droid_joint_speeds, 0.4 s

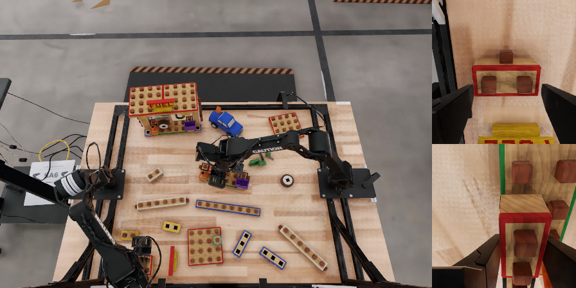R joints -5 126 95 -43 3 -172, 51 18 49, 7 26 -96, -97 24 0, 31. L joints -58 113 79 -56 -1 123, -302 264 58, 1 0 -100, 100 0 1, 56. Camera -296 6 1050, 42 1 -91, 0 -100 -1

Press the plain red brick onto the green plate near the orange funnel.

[0.00, 0.03, -0.01, 0.01, 0.00, -0.01, 0.78, 0.00, 0.00, 0.00, 0.00, 0.00, 0.00, 0.29]
